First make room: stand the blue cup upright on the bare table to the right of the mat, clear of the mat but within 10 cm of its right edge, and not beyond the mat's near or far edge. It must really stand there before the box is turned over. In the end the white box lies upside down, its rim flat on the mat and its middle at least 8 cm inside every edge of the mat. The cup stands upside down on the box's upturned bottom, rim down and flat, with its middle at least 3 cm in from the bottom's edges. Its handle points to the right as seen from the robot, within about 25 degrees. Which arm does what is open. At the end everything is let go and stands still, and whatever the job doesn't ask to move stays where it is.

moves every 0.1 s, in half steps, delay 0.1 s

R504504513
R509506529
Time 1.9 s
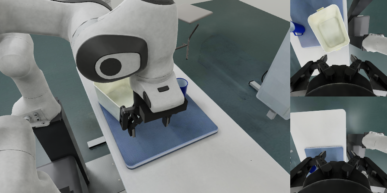C543 R501611335500600501408500461085e392528289 L454616448496600501406497467085e346527406

R519514565498500501495
R529524602498500501495
R541536647497502503491
R551548677497502505494
R558556693498502507489
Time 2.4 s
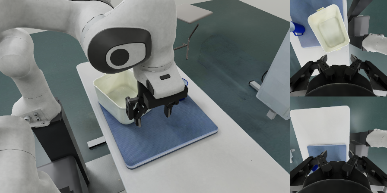C543 R505613351504600500408503461074e402524294 L454616448496600501406497467085e346527406

R563560702498502507493
R566566704499502509489
R568568705501504508493
R569572702501504508486
R573574699498504507491
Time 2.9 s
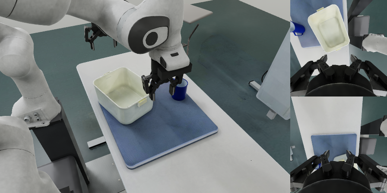C543 R514622386502600501408502461059e428521310 L454616448496600501406497467085e346527406

R573578693497502505488
R571580689
R567582676
R564582666
R558580647
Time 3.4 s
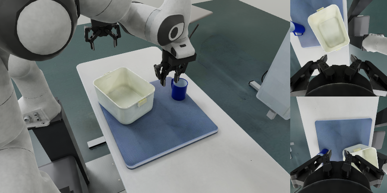C543 R523633414500600501408501460048e452528327 L454616448496600501406497467085e346527406

R553576632
R544568605
R538558584
R530544560494504500500
R524530541494504500500
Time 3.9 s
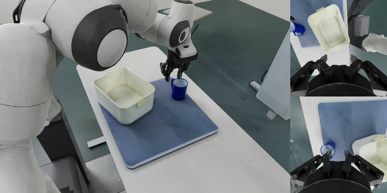C543 R530646436499600502408500461048e466541341 L454616448496600501406497467085e346527406

R518518524493504498500
R514510512493502498500
R510506505493502498500
R509504501495502497500
R506506500
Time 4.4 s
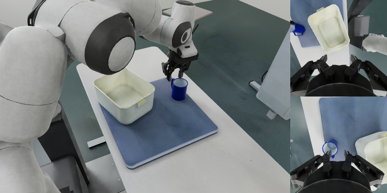C543 R531648439499600502408500461048e469545344 L454616448496600501406497467085e346527406

R506506500
R504506501
R503504501
hold
hold
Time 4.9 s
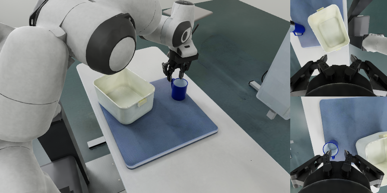C543 R532649439501600500407500462048e469545345 L454616448496600501406497467085e346527406

hold
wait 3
R501510502
R501520504
R502540506
R503556510
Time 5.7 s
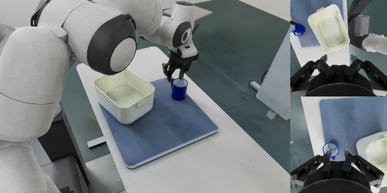C543 R532650439500600499407500462048e470547346 L454616448496600501406497467085e346527406

R504564511
R506566513
R506552513
R508538512
R508520512504500499460
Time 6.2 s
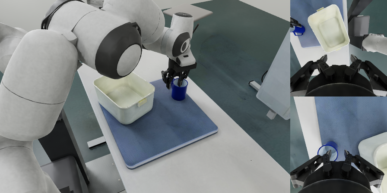C543 R532661439499600498408498462048e472550348 L454616448496600501406497467085e346527406

R507508510504500499460
R507502510505500496460
R505500509505500496465
R505500509503500497475
R504502507504500499484
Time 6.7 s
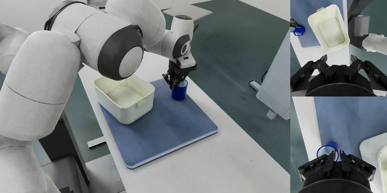C543 R532662440500600498407499462007e472551349 L454616448496600501406497467085e346527406

R501504504504500499492
R501504504504500499492
R501502502502500499492
hold
R497502499
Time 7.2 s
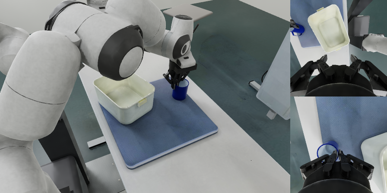C543 R533662440500600500407500462007e472551349 L454616448496600501406497467085e346527406

R497502499
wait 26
R498490494500498500492
R498480492500494500492
R497466465500470500492
R497450438500446500492
R497446394502412499492
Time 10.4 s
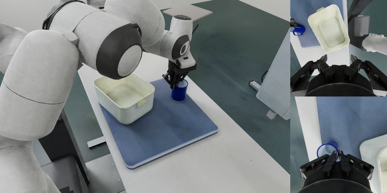C543 R532661437500600498412499452007e471548345 L454616448496600501406497467085e346527406

R495446361503388501492
R492454330502374499492
R487462317504372499492
R486470364503406497492
R479474364503406497492
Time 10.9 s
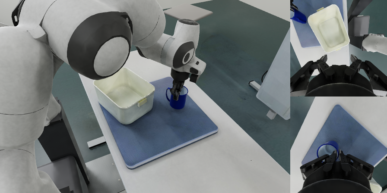C543 R532656409499600498464498407007e467536331 L454616448496600501406497467085e346527406

R476476367503402497492
R480478397506420498492
R482478386505418496492
R489478420505438496492
R488480405505426496492
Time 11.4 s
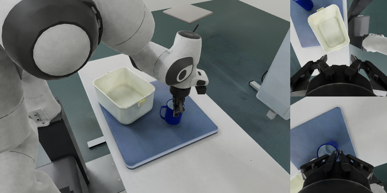C543 R528655387499600499514499401007e457528320 L454616448496600501406497467085e346527406

R491480427503440497492
R490482411503426497492
R493482433503438497492
R490484417505426496492
R494484435505438496492
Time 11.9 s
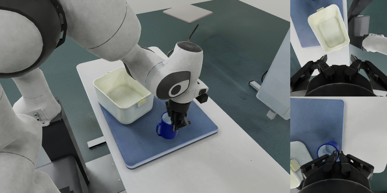C543 R526655370498600499553500415007e449524315 L454616448496600501406497467085e346527406

R491486419504422494492
R490488404503406495492
R488492403503396495492
R488492405503394495492
R489492426504400494492
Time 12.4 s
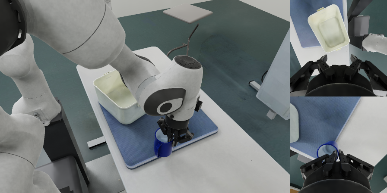C543 R522656352498600499590502456007e440521313 L454616448496600501406497467085e346527406

R490492442504404494492
R492494463503410495492
R495494478503416495492
R498496494503422497492
R501496504503426497492
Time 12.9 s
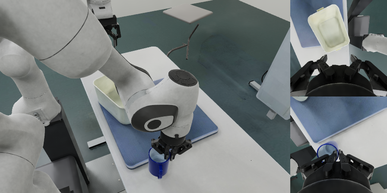C543 R518657342498600499600502509007e435520311 L454616448496600501406497467085e346527406

R503502510503438497492
R506508513503446497492
R511516513503464497492
R513526513503476497492
R517530513503486497492
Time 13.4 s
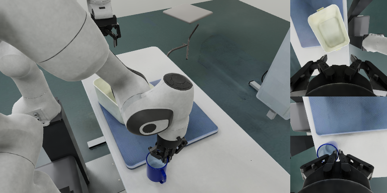C543 R516659342499600499593501536007e435520310 L454616448496600501406497467085e346527406

R519534513501490497492
R519532513501492497492
R521528512499492498492
R523522512499492498492
R523516512499494498492
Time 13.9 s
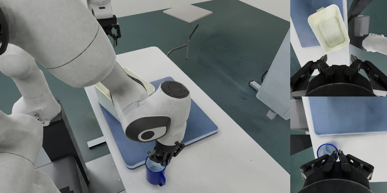C543 R515665342499600500592501539007e440521311 L454616448496600501406497467085e346527406

R523510512
R523504512
R525502511
R525500511
R525500511
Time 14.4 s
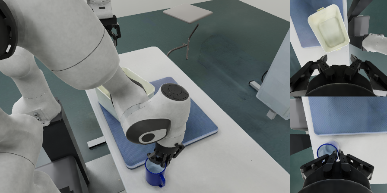C543 R515667342499600500591501540007e442521311 L454616448496600501406497467085e346527406

R523500512
R518500511
R513500508
R506500504
hold
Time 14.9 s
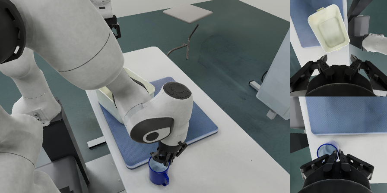C543 R518667344500600500591500541007e443522311 L454616448496600501406497467085e346527406

hold
hold
hold
hold
hold
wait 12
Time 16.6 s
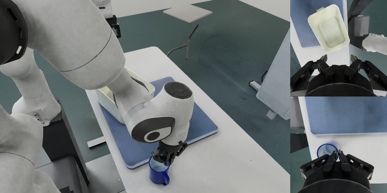C543 R518666344500600500591500541007e444522311 L454616448496600501406497467085e346527406

hold
hold
hold
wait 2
R503500501502500499518
R503502503502500499518
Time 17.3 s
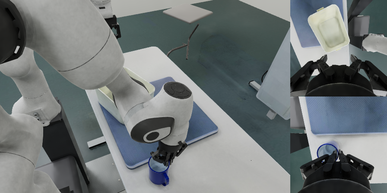C543 R518666343500600500591500541008e443522311 L454616448496600501406497467085e346527406

R503502503502500499525
R503502503502500499517
R503502503502500499508
R503502503
R503502503
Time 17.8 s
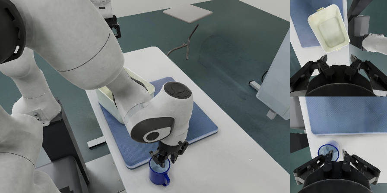C543 R518666343500600500591500541034e443522311 L454616448496600501406497467085e346527406

R503502503
R503502503
R503502503
R503502503
R503502503
R501492504 L497506503496494495500
R501482502 L494512508491486492500
R499456504501500502500 L488530516480468483484
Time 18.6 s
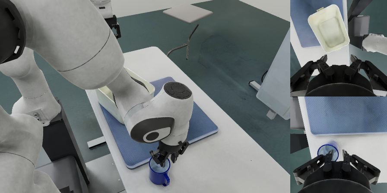C543 R518666344500600501591499540034e442521311 L454616449497600500406497465085e346527406

R499430504501502504500 L482546523471452476484
R492416521509512514500 L474566529457432472470
R485408538516522522500 L467578534448418468480
R477424571526536536491 L468584531439410473464
R469440594534548548491 L469588529434408477472
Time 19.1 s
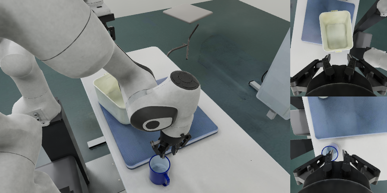C543 R517654349493599509595504530031e436520311 L450626455517595476427496432051e346527408

R465462614536554560484 L476588524428410485464
R466478624535558569490 L483590524422412494474
R469498632531558576484 L489592525418420501473
R470510636528558581491 L492594526416426508482
R475524630523552585489 L497594522416438512488
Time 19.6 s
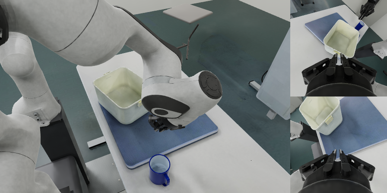C543 R509648372466585541593538499005e443522312 L446640458547573450471459413004e354524418

R477530625521548586495 L500588519416446514500
R482536613517540585500 L505584522421458515500
R484538602514536584500 L505582523426466518500
R490540585512528578500 L505582523432474518500
R492540574511524574500 L507582521437478518500
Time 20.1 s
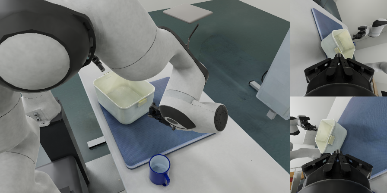C543 R503655391445556562561578484001e464531316 L446650457562544435499418443001e383523437

R498538559510518570499 L506578517440484517499
R501536548509514566499 L502574514442486515499
R505530536508512558499 L502564512449488512499
R509526529508510552499 L503554510456490512499
R511516522507506542499 L505540509465494509499
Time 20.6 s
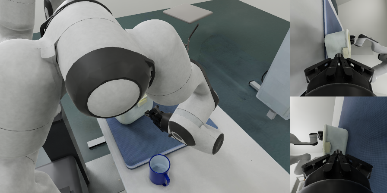C543 R500664399437532570528594482001e481543319 L447661458566527429511404473001e411534452

R510506518507504534499 L507528508475494506499
R511496513505502523499 L507516510482496504499
R510488511505500515499 L507510510490496501499
R509482508506498511499 L507504510492498501499
R509480508505498509499 L507502508494498500499
